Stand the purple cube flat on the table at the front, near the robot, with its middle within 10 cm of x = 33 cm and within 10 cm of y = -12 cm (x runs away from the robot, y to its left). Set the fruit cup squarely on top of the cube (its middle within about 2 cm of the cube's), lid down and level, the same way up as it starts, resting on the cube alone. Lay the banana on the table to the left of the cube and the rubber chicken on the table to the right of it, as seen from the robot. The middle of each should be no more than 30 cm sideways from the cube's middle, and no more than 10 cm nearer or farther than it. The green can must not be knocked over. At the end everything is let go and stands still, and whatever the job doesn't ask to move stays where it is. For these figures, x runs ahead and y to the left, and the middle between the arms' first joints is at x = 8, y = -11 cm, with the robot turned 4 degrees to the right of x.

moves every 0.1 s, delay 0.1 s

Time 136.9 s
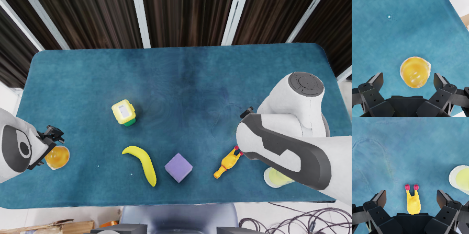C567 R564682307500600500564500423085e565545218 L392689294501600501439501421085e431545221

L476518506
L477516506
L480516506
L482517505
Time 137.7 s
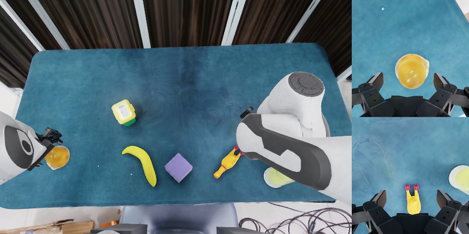C567 R564682307500600500564500423085e565545218 L388694294501600500439501420085e430546228

L486509506
L487509506
L487509506
L488509504
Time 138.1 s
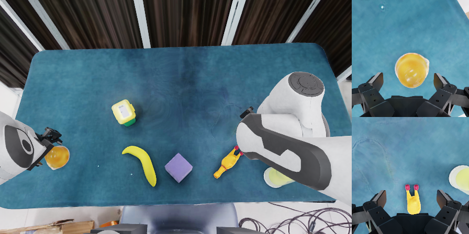C567 R564682307500600500564500423085e565545218 L387694295501600501439501421085e430547230

L491509502
L495507500
L498504499
hold
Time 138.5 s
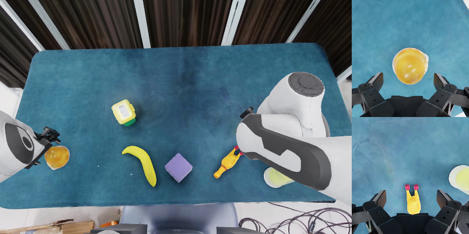C567 R564682307500600500564500423085e565545218 L384696296500600500439500421085e429548234

L503498500
L503496500
L503496500
L503496500
L503496500
L503496500
L503496500
L503497500
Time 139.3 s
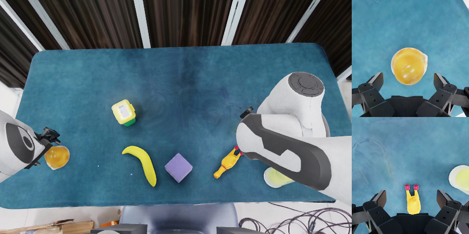C567 R564682307500600500564500423085e565545218 L384697296500600499439499421085e429548236

L503497499
L504499498
L504500497
L503501497
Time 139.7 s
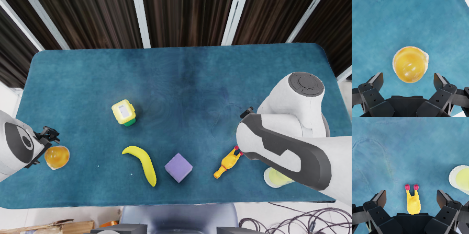C567 R564682307500600500564500423085e565545218 L384696296500600500439500421085e429548235

L503501497
L502500498
L501500499
hold
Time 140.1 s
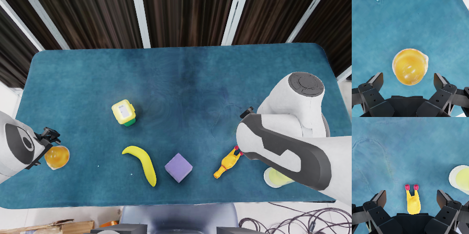C567 R564682307500600500564500423085e565545218 L385696296500600500439500421085e429548234

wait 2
L498503501
L497506502
L495516503
L493526503
L492533502
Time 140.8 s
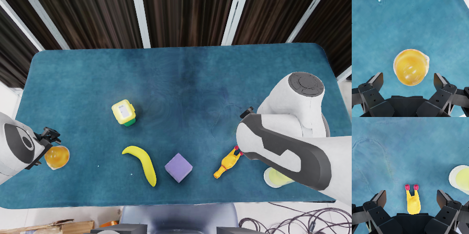C567 R564682307500600500564500423085e565545218 L385696296502600502439502421085e429548235

L490538501497501503500
L488537499497500503500
L487533500497500503500
L486526502498500503500
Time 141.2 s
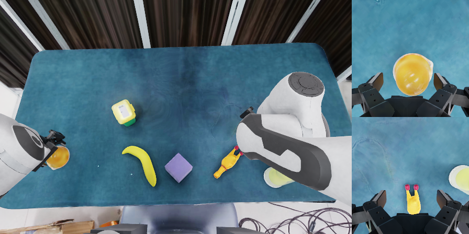C567 R564682307500600500564500423085e565545218 L387703295502600502439503421085e429550242

L486521504498500503500
L487516505
L487513505
L487511505
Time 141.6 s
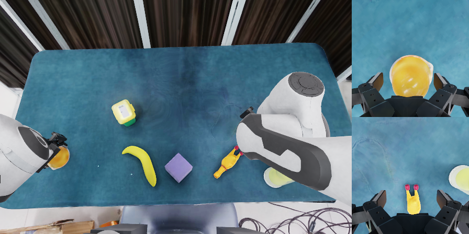C567 R564682307500600500564500423085e565545218 L386706295502600500439501421085e428552246

L487511504
L489511503
L493511500
L497509499499501500460
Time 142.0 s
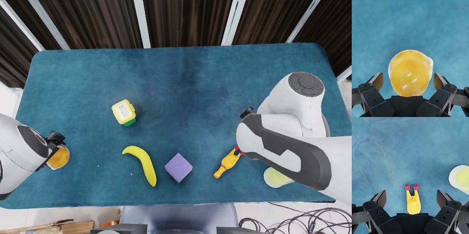C567 R564682307500600500564500423085e565545218 L384708296500600501439501420085e428553248

L499506499499501500460
L501502500500500500460
L501499500500500500460
L501499499500500500460
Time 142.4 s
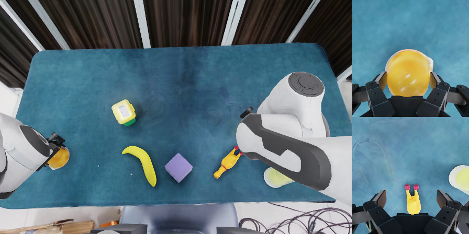C567 R564682307500600500564500423085e565545218 L383710296500600500439500421071e427554251

L501499499500500500460
L501496499
L501492499
L505482500
L510472500
L524467500
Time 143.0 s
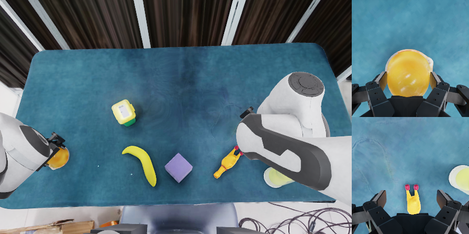C567 R564682307500600500564500423085e565545218 L383710296499600499438499421071e427554250

L540463501
L551462499502499497490
L559466495502499497490
L561470491502499497490
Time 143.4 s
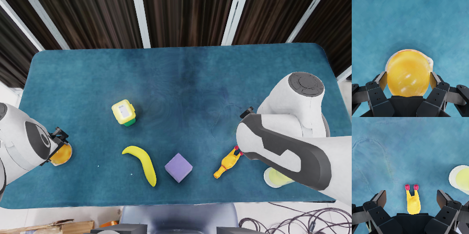C567 R564682307500600500564500423085e565545218 L389704299497600498438497422071e430551245

L562473489502499497490
L550477489502499497490
L550479490501499497490
L550480491
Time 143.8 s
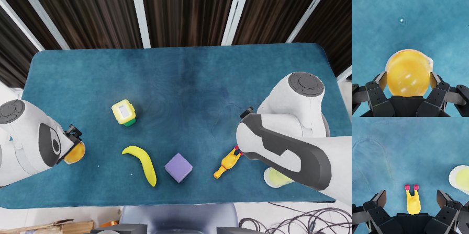C567 R564682307500600500564500423085e565545218 L403700300498600499438498421071e433548236

L555480491
L546482491
L547481490
L548481488
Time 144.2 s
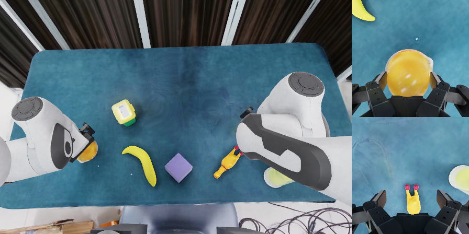C567 R564682307500600500564500423085e565545217 L415698300499600499438499421071e435546232

L552480488
L544481487
L544481486
L544481485
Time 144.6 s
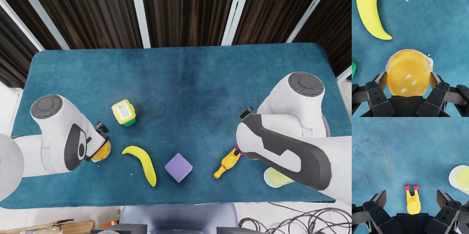C567 R564682307500600500564500423085e565545217 L428696301500600499438499421071e437546228

L549480484
L540482484
L541481483
L542481481
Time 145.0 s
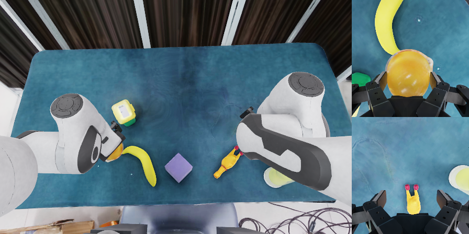C567 R564682307500600500564500423085e565545217 L440694300500600499438499422071e439545225

L547481480
L539482481
L539482480
L539482479
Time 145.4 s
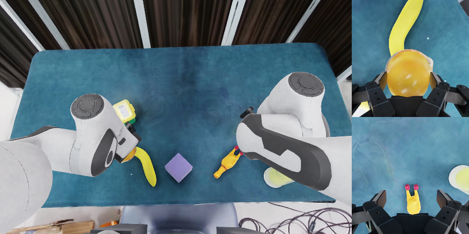C567 R564682307500600500564500423085e565545217 L452692299499600499437499422071e441545222

L544482477
L535483479
L536483478
L536482478
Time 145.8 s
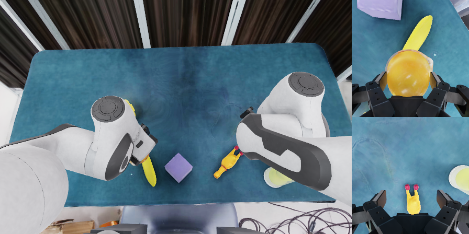C567 R563682307500600500564500423085e565545217 L465690296500600499437499422071e442544219

L540481477
L532482480
L533482481
L535482482
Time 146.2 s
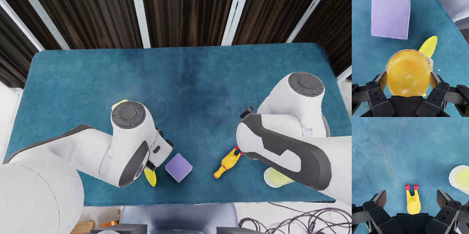C567 R563682307500600500564500423085e565545217 L476688292500600499437499422071e443544217

L540482481
L532483484
L531486484
L527489486
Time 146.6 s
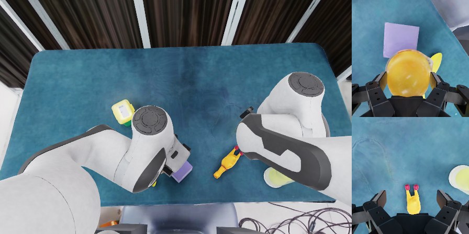C567 R563682307500600500564500423085e565545217 L488686289500600500437500422071e445544216

L526491487
L524493487
L516495490
L512500492499497501490
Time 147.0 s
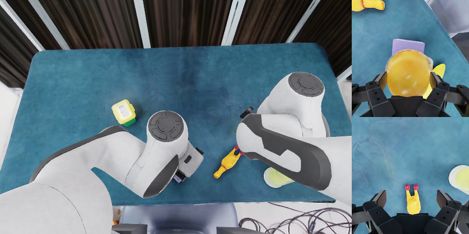C567 R563682307500600500564500423085e565545217 L496685286501600501437501422071e446544215

L508503494499497501490
L507505494499497501490
L507506495
L508505496
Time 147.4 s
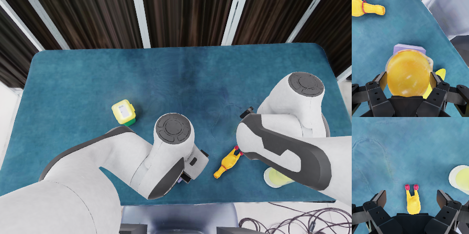C567 R563682307500600500564500423085e565545217 L498687284500600500437500422071e447545217

L506503497
L504503498
L503504499
L502503499
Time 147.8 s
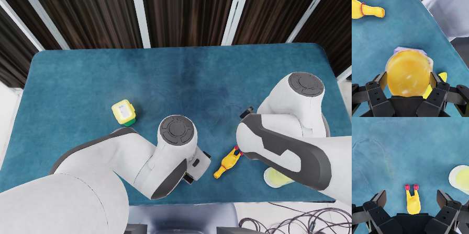C567 R563682307500600500564500423085e565545217 L500689284500600499438499422071e449545219

L501501499
hold
L500497500
L500496500
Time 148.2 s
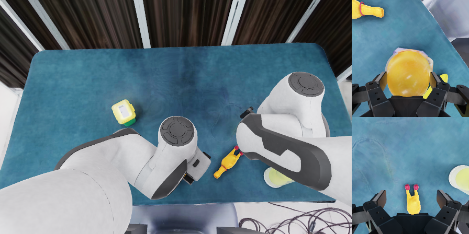C567 R563682307500600500564500423085e565545217 L500690284500600499438499422071e450545221

L500496500
L500496500
L499496500
L498496501
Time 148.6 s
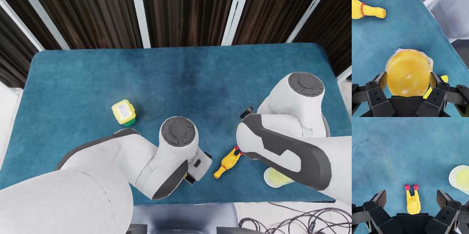C567 R564682307500600500564500423085e565545217 L501690283501600499439499421071e450545221

L496496501
L496496501
L497497501
L498497500
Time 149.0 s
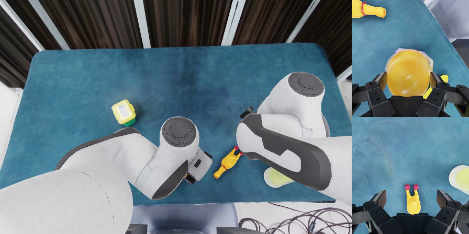C567 R564682307500600500564500423085e565545217 L501690284500600499439500421071e450545221

L498497499
L498498498
L498499498
L497500497
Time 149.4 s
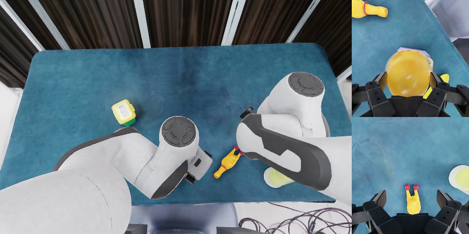C567 R563682307500600500564500423085e565545217 L501689284501600500439501421071e449545220

L497501497
L497501497
L498500498
L499500498
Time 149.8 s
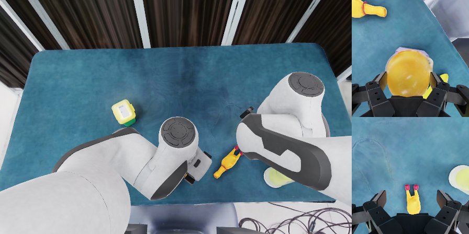C567 R563682307500600500564500423085e565545217 L500689284500600500439500421071e449545220

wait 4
L501503500
L501505501
L501509501
L501514502
L502516503
L503518504
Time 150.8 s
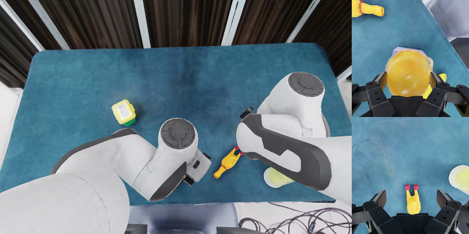C567 R563682307500600500564500423085e565545217 L499690283499600500439500421071e449545220

L504517505
L505517505
L505515506
L505514506
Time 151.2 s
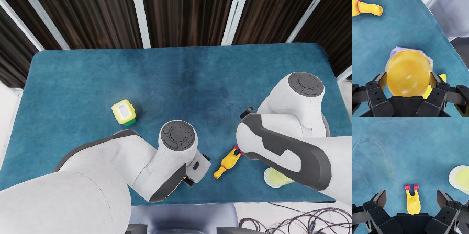C567 R563682307500600500564500423085e565545217 L499691283499600500439499421071e450545221

L505512506
L505511506
L505512506500500499515
L505513506500500499515
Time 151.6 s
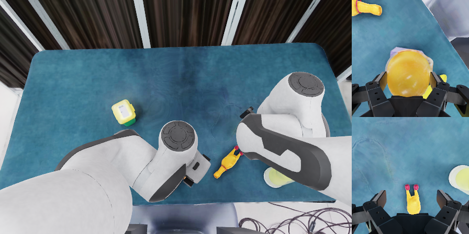C567 R563682307500600500564500423085e565545217 L499692283499600500439500421070e450545222

L504513505499500499515
L502511504498500500509
L501504503
L501498504
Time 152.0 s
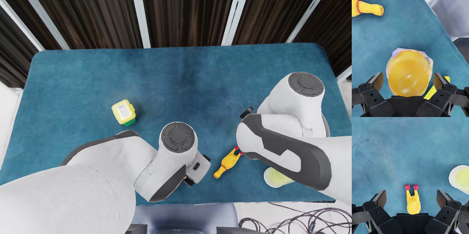C567 R563682307500600500564500423085e565545217 L500693283500600501439501421085e451545223

L501483503
L500469502
L490452500
L481439499
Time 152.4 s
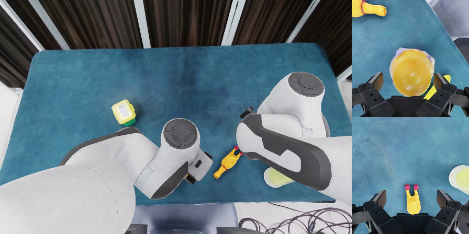C567 R563682307500600500564500423085e565545217 L501690285499600500439500421085e450545221

L475447496
L475462493
L477479490
L480492488498501498500
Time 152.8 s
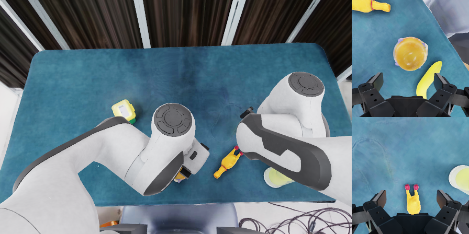C567 R563682307500600500564500423085e565545217 L496675287498600502439501420085e441545208

L483498489497501498500
L485499490497501498500
L486498491497501498500
L487497491497501498500
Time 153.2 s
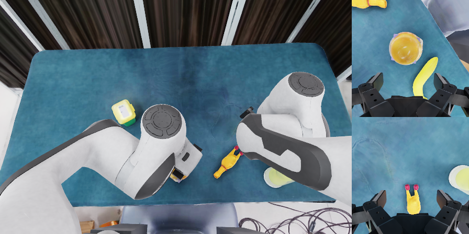C567 R563682307500600500564500423085e565545217 L492674286499600502440501420085e439545203

L487497491497501498500
L489497491497501498500
L491497491497501498500
L494498491498501498500
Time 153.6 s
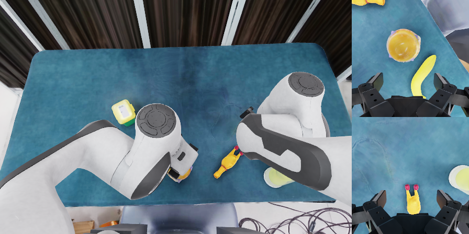C567 R563682307500600500564500423085e565545217 L489674286499600502440501420085e438545202

L495498491498502498500
L495498491498502498500
L496498491497502498500
L496498493
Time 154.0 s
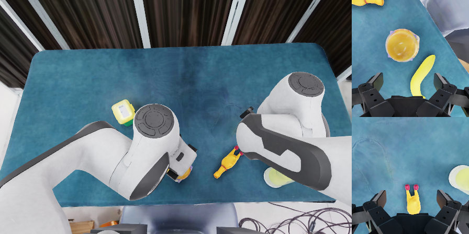C567 R563682307500600500564500423085e565545217 L489674285499600501439500420085e437546201

L497498495
L498499498
hold
hold
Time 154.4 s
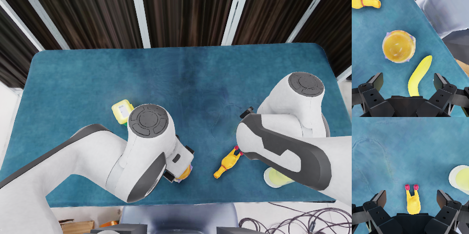C567 R563682307500600500564500423085e565545217 L488673284500600500439500421085e436546199

hold
hold
hold
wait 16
L502499502
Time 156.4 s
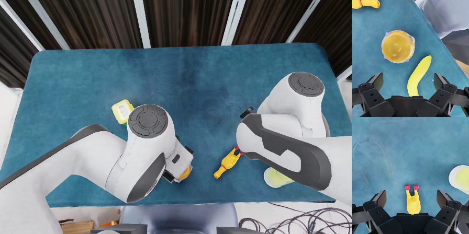C567 R563682307500600500564500423085e565545217 L487674283500600499439500421085e436546199

L502499502
L501499501
hold
hold
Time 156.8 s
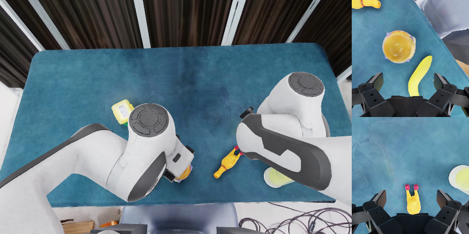C567 R563682307500600500564500423085e565545217 L488674284500600499439500421085e437546200

done
